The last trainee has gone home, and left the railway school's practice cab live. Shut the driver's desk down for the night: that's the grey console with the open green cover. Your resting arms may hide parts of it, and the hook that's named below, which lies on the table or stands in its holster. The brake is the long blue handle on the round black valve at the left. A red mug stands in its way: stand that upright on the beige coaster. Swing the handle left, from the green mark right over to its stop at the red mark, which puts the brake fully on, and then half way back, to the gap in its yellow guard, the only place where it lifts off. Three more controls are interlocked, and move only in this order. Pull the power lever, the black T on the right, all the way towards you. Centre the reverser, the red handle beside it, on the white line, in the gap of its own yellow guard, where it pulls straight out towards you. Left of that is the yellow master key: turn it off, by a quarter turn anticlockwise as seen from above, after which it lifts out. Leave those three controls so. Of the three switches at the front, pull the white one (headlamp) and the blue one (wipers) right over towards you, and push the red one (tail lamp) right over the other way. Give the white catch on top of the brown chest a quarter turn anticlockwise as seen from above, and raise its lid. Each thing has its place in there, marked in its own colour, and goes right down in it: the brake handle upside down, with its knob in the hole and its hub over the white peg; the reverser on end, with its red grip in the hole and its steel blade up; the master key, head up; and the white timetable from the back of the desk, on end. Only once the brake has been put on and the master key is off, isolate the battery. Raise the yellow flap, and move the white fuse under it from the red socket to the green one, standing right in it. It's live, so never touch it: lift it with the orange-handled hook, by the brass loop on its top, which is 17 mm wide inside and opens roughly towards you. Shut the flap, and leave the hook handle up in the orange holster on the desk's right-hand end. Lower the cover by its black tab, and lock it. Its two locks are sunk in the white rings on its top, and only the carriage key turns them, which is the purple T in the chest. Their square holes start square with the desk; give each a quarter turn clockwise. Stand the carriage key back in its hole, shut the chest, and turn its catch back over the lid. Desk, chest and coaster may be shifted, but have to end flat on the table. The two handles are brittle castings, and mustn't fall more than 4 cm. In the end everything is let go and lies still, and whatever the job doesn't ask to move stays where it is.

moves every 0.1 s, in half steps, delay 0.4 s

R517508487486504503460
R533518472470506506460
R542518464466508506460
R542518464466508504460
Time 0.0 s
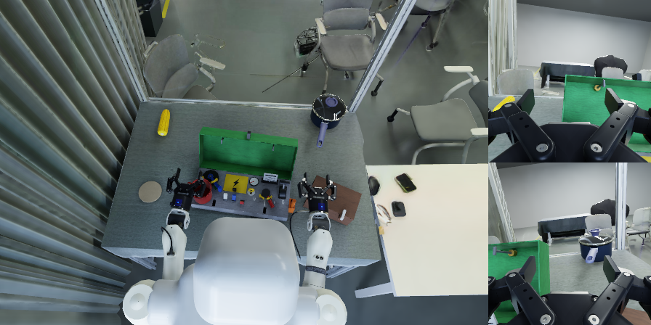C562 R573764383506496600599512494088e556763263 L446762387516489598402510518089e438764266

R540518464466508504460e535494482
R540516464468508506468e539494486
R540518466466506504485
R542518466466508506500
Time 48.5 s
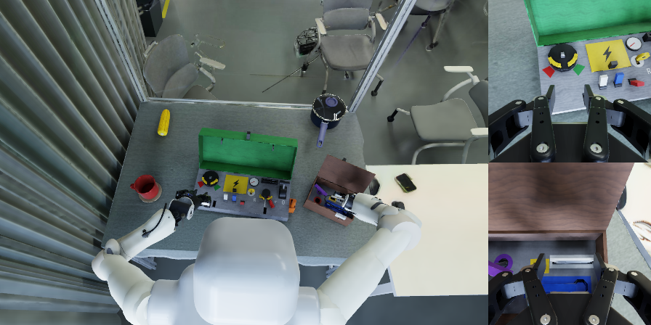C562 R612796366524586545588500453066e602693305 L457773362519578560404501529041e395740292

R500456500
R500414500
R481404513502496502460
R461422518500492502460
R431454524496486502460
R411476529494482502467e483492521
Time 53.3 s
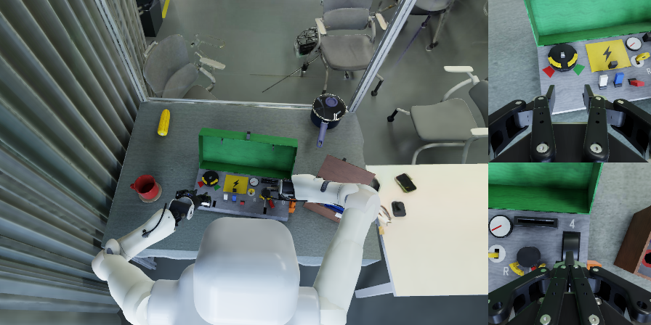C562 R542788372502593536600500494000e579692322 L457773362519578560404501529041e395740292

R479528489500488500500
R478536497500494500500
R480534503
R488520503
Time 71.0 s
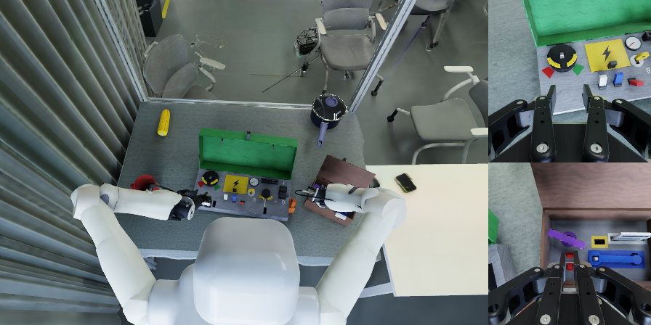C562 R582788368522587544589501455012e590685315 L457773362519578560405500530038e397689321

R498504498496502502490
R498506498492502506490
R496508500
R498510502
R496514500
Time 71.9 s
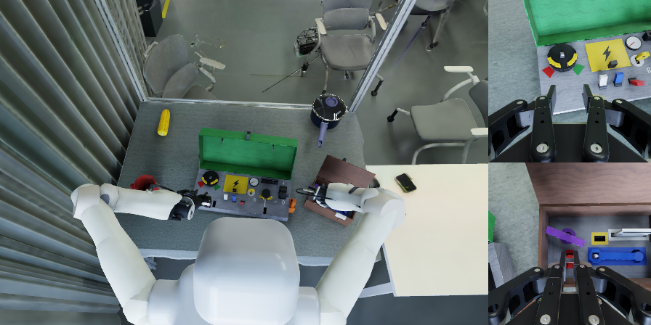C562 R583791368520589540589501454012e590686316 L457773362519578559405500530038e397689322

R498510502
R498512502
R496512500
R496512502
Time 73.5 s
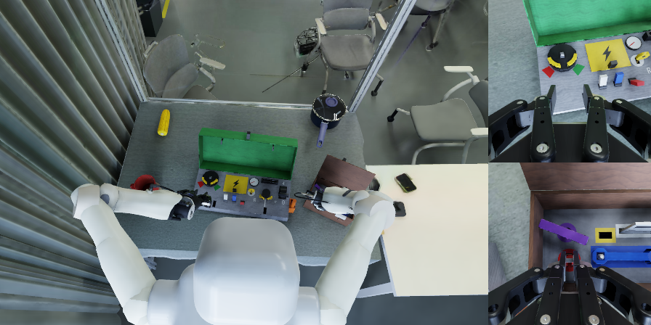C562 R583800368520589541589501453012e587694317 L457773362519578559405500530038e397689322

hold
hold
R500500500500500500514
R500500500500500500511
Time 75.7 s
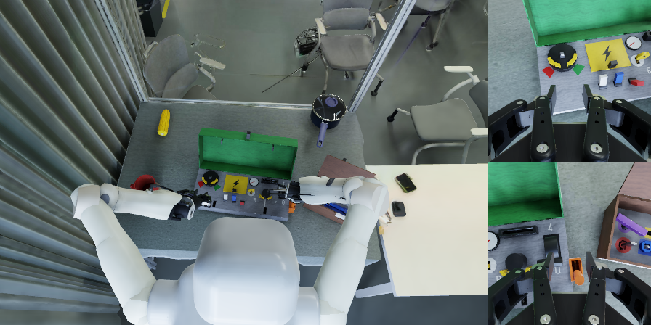C562 R548780369511590543597500475046e577681323 L457773362519578559405500530038e397689322

R397512518
R413514515
R441530513e434526506
R458544510e446536501
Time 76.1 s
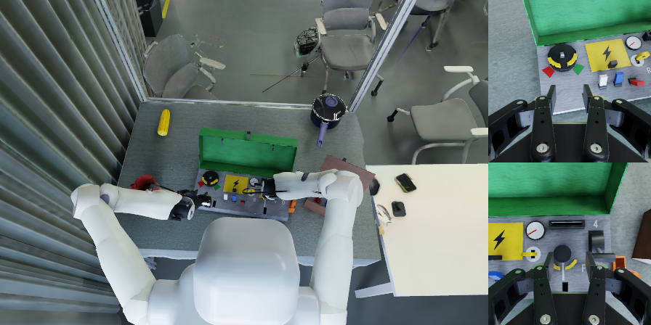C562 R525779372507590543599500484046e561682328 L457773362519578559405500530039e397689322

R480548505
R492546500
R498528498
R498510498
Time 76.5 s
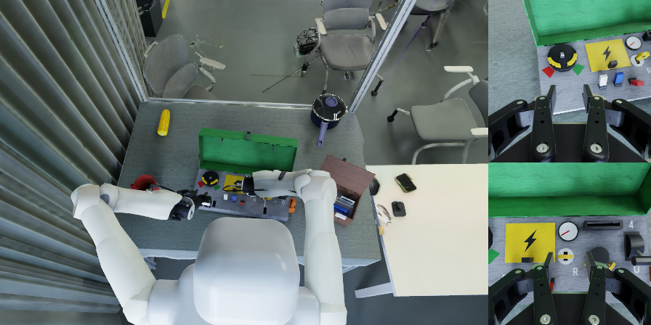C562 R510783376507590543599500484046e547688330 L457773362519578559405500530039e397689322

hold
hold
hold
R500514500
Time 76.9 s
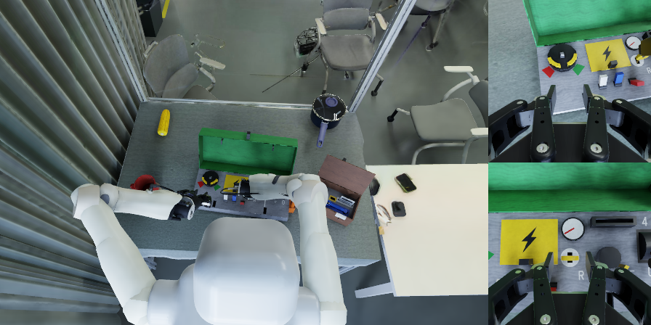C562 R508790376507590543599500484046e543694330 L457773362519578559405500530039e397689322

R500524500
R502528498
R500516500
R500512500
R500514500
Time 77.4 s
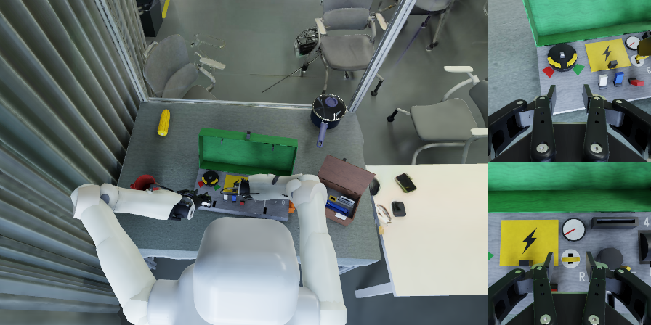C562 R508792376507590543599500484046e543695330 L457773362519578559405500530039e397689322

R500516498
R500516500
R500516500
R500512498
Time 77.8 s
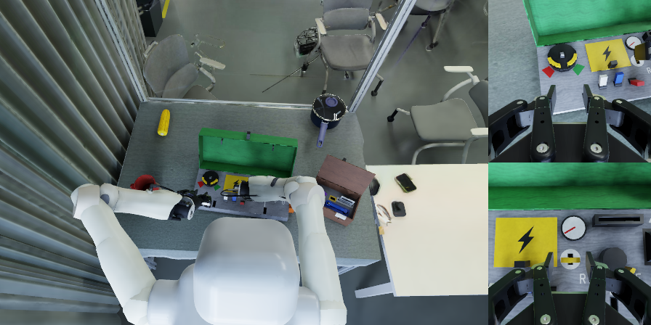C562 R508795377507590543599500484046e542698329 L457773362519578559405500530039e397689322

R500506498500498500460
R500502500500498500460
R502500500500500500467
R502500500500500500473
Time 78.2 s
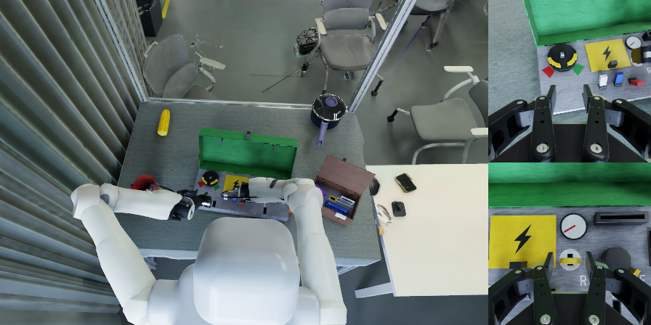C562 R508798377507590543599500484046e541700329 L457773362519578559405500530039e397689322

R500500500500500500473
R500500500498500500473
R500500500500484500490
R500500500500466500490e522494503
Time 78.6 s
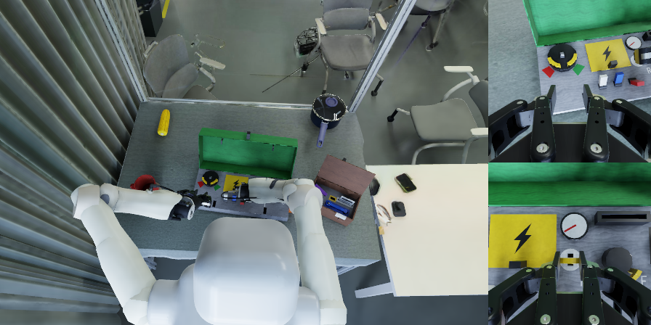C562 R508798377506590543599500485028e541700329 L457773362519578559405500530039e397689322

R500500498500460500490e528494502
R500500498500464500490
R500500500500462500490
R500500500498462500490
R500500498498462500490e522498501
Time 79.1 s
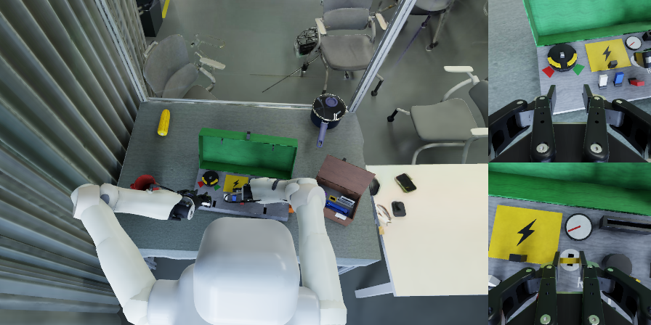C562 R508798377500590544600500501028e543699329 L457773362519578559405500530039e397689322

R500500498500460500490e526502499
R500502498500464500490
R500502498500462500490
R500500498500460500490
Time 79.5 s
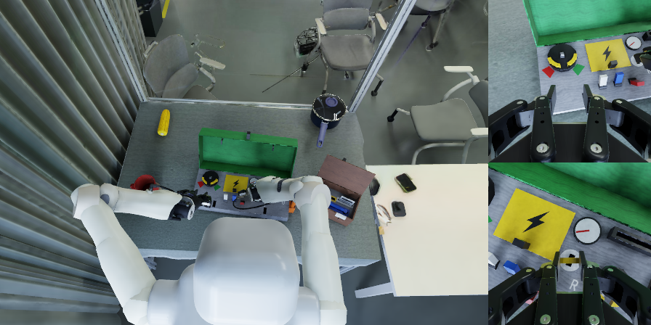C562 R507798377487590541595500530028e546697330 L457773362519578559405500530039e397689322

R500500500500462500490
R500500500498462498490e516510497
R500500500500462498490e516514497
R500502500500464502490
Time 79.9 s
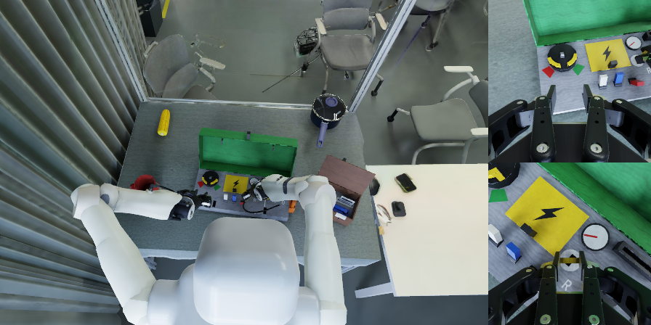C562 R507798377475590536583500556028e550696329 L457773362519578559405500530039e397689322

R500502500500462500490
R500502500500462500490
R498502500500462500490
R498502500500462500490
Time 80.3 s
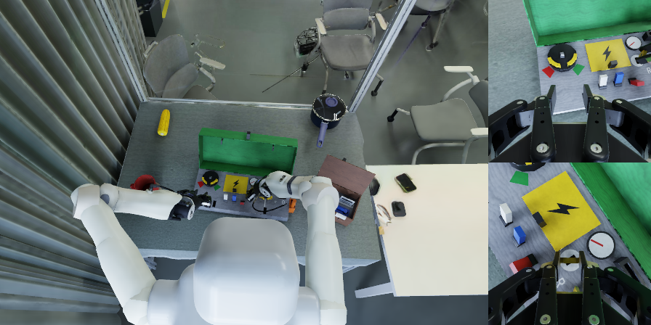C562 R507798376467590528563500578028e552697329 L457773362519578559405500530039e397689322

R498502500500462498490e498528496
R498502500500462498490e496532494
R498502500500464502490
R498502500502478500490
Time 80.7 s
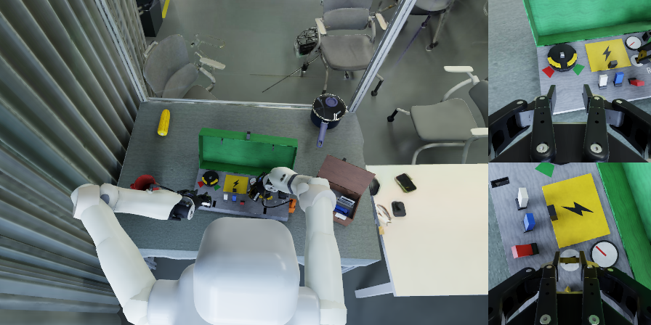C562 R507798376460590517538500592028e550700329 L457773362519578559405500530039e397689322

hold
hold
hold
R500480500
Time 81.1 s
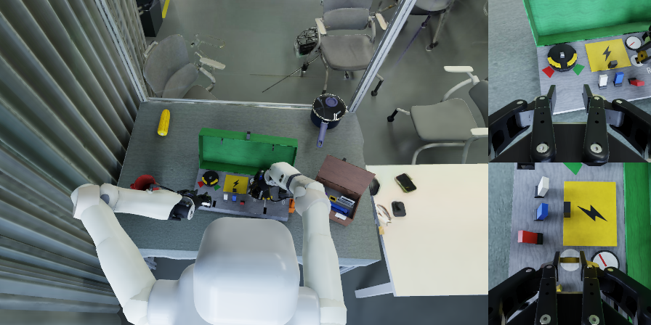C562 R507798376457590505513500599028e549705328 L457773362519578559405500530039e397689322

R500458500
R504444502500502502490
R506446502500506502490
R522452501500518500490 Le515480509
R534458498502528500490 Le519476511
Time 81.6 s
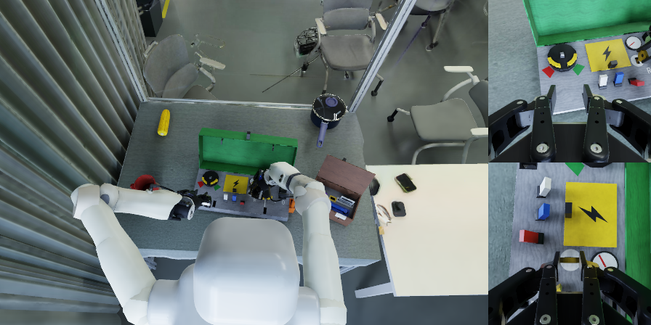C562 R507796376458590505512499599028e549703328 L457773362519578559405500530039e397689322

R544462496502534500490e569454488 L500498504
R546460494500536500490e571460484
R548462493500538500490
R548464495502538500490 Le517476509
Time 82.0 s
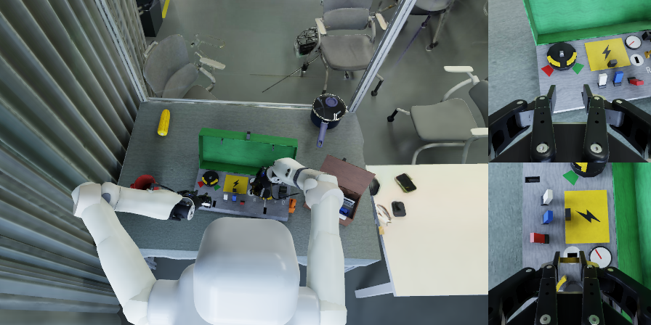C562 R510787375457590509521500598028e556692329 L457773362519578559405501530039e398687322

R550468495502538500490 Le521474511
R554472495500538500490 L500496502
R558476495500538500490
R562480497502538500490
